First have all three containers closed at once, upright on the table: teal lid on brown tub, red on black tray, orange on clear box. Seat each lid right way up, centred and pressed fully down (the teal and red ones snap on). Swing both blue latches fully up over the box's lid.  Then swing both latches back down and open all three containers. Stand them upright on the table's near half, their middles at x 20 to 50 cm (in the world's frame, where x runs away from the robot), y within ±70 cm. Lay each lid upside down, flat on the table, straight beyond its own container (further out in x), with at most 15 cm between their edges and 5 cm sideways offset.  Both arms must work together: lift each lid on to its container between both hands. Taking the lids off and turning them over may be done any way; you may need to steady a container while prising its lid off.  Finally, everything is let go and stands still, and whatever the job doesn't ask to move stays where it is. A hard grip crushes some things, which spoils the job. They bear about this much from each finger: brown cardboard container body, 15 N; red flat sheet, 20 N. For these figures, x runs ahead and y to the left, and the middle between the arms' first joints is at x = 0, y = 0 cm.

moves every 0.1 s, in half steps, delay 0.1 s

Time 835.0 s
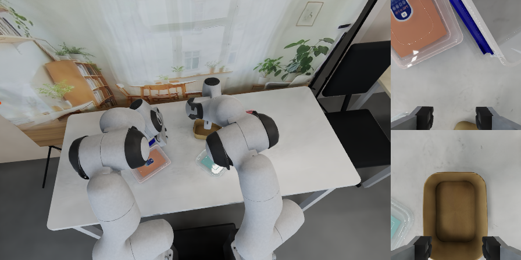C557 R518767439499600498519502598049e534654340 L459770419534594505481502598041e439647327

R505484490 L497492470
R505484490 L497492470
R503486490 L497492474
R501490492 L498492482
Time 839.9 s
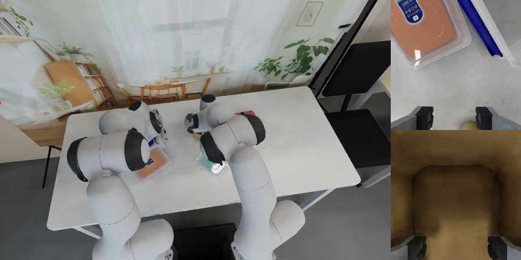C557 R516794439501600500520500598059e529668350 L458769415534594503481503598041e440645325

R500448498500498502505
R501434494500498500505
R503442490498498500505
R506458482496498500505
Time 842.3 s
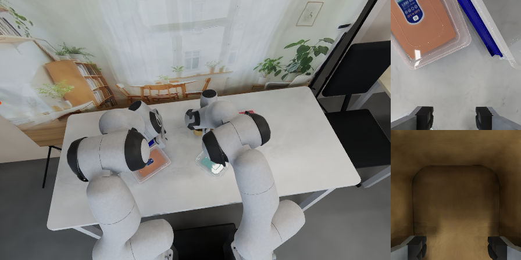C557 R516784438500600499519501598059e531662346 L458769415534594503481503598041e440645325

R500504504500500500505
R499502506500500500505
R499502506500500500505
R500500504500500500505
R500500502500500500505
R500500500500500500505
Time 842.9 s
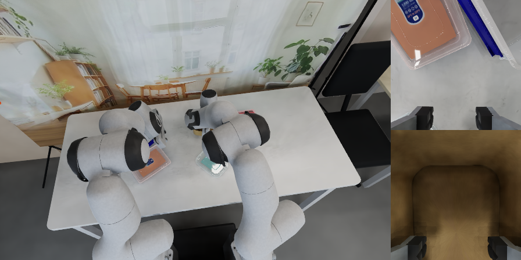C557 R516785438500600499519500598059e531662347 L458769415534594503481504598041e440645325

R500500500500500500505
R500500500500500500505
R500454500500500500505
R500408500500500500505
R524402482500498500505
R548408462500498502505
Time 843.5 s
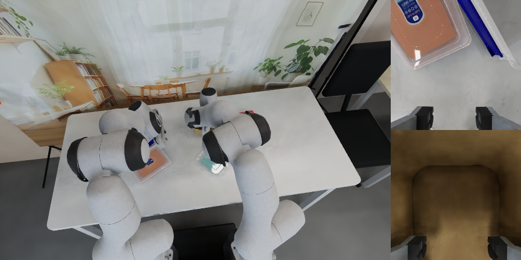C557 R516783439501600499519500598059e531662346 L458769415534594503481503598041e440645325

R559434447500496502505
R573464431500494502505
R580480423500492502505
R584488422500490502505
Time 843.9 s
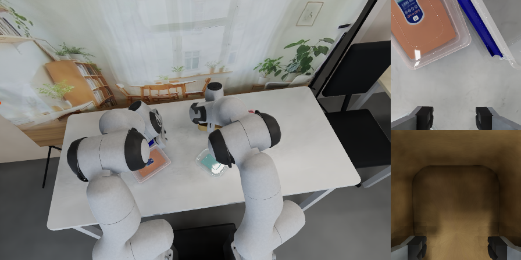C557 R524772437501600499520501598059e536654341 L458769415534594503481503598041e440645325

R562488436504490502505
R562486438504490504505
R564486436506490505505
R575486431506490505505
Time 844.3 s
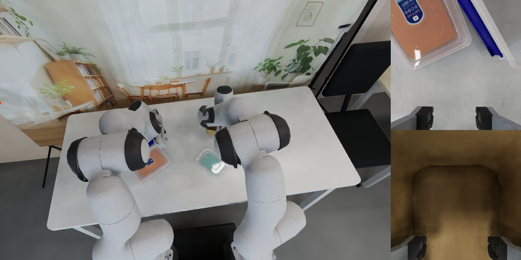C557 R535772430502600497518502598059e540650338 L458769415534594503481503598041e440645325

R560486439506490503505
R562486438506490503505
R562484436506490503505
R571486430506488503505
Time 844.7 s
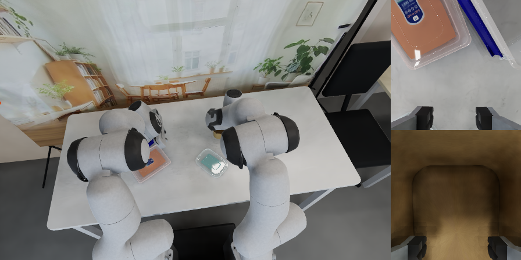C557 R545772424502600497517503599059e545646335 L458769415534594503481503598041e440645325

R556486441506490503505
R560486437506490503505
R564486436506490503505
R573488431506488503505
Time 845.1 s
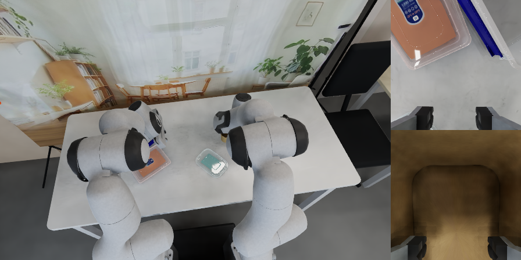C557 R554772418502600497515503599059e549643332 L458769415534594503481503598041e440645325

R556488441506490505505
R558486439506490505505
R560486437506490503505
R569488430508488503505
